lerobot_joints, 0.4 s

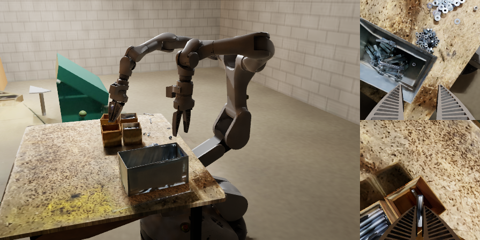R joints 22 -29 -117 -68 80 -54 20, 702 -164 145, 35 13 -93, 73 -66 18, 10. L joints -58 62 139 -115 -49 68 -56, 464 332 226, 8 0 -100, -87 -49 -7, 69. Camera 963 1682 808, -32 -88 -34, -94 35 0
{"right_j1.pos": 22.2, "right_j2.pos": -29.3, "right_j3.pos": -117.0, "right_j4.pos": -68.5, "right_j5.pos": 80.4, "right_j6.pos": -54.4, "right_j7.pos": 20.5, "right_grip.pos": 8, "left_j1.pos": -58.5, "left_j2.pos": 62.5, "left_j3.pos": 138.8, "left_j4.pos": -114.8, "left_j5.pos": -48.6, "left_j6.pos": 68.0, "left_j7.pos": -56.2, "left_grip.pos": 57}

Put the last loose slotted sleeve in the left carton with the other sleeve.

{"right_j1.pos": 11.1, "right_j2.pos": -18.9, "right_j3.pos": -118.9, "right_j4.pos": -49.8, "right_j5.pos": 76.4, "right_j6.pos": -46.0, "right_j7.pos": 25.7, "right_grip.pos": 0, "left_j1.pos": -58.5, "left_j2.pos": 62.5, "left_j3.pos": 138.8, "left_j4.pos": -114.8, "left_j5.pos": -48.6, "left_j6.pos": 68.0, "left_j7.pos": -56.2, "left_grip.pos": 59}
